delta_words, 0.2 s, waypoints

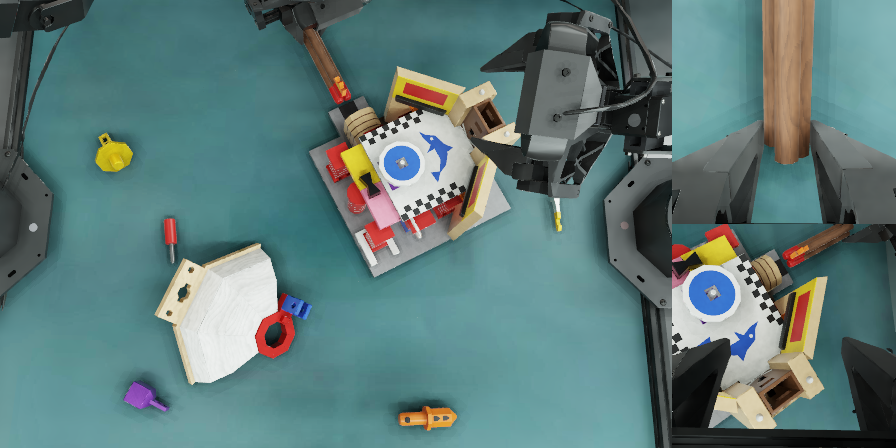R 161 528 231, -59 73 35, 10 -36 93, 63. L -16 749 436, 10 97 -23, -89 -2 -46, 23. Camera 784, 3 98 21, 100 -3 0

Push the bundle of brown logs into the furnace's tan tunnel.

R right 2 down 3 tipaway 0 L right 6 up 12 near 3 cw 1 tipright 1 close 23
